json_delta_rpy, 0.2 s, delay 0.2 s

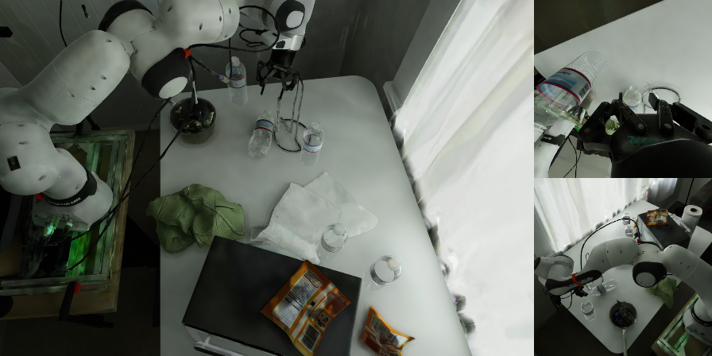R 563 335 90, -29 -37 -88, 95 -25 -21, 60. Camera 486 -444 1005, 4 45 -89, 100 -7 1

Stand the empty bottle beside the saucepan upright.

{"arm": {"position": {"x": -2.9, "y": -6.7, "z": -15.0}}}
